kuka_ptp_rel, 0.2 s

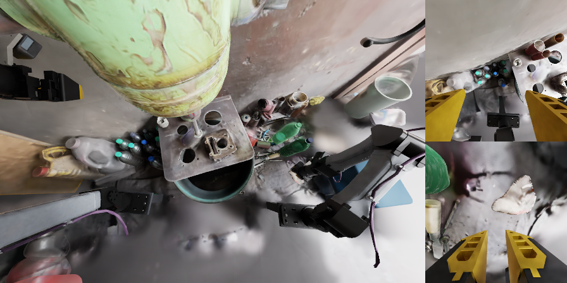R joints -37 158 50 22 1 14, 209 -516 -264, 5 -5 -100, -77 -64 0, 24. L joints 14 78 99 -83 6 12, 279 412 318, 48 2 -88, 2 -100 -1, 93. Camera 69 -11 551, 37 5 -93, 7 -100 -3

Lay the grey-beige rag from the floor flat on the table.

R: PTP_REL {A1 -0.51, A2 4.69, A3 6.21, A4 -4.09, A5 -0.83, A6 -7.69}
R: GRIP(24.4)
